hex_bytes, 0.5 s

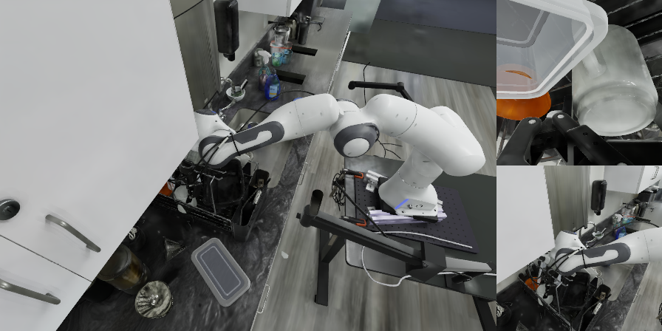R -252 781 493, -34 86 -38, 70 -4 -71, 76. Camera 1067, 0 77 63, 100 0 0

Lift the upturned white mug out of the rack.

83D88C7A28508A3AAF986
